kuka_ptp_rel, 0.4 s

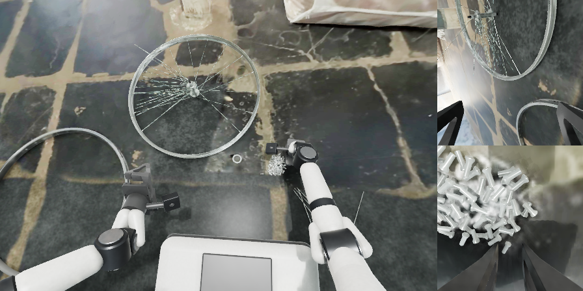R joints -19 7 -14 -54 -68 13 -67, 512 -206 12, 0 1 -100, 99 -12 0, 23. L joints -43 89 -87 -139 -11 44 14, 350 264 283, 78 4 -62, -62 0 -78, 89. Camera 220 6 941, 34 8 -94, 6 -100 -7

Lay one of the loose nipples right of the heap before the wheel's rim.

R: PTP_REL {A1 0.09, A2 0.13, A3 -0.03, A4 -0.20, A5 0.11, A6 -0.01, A7 0.06}
R: GRIP(12.1)
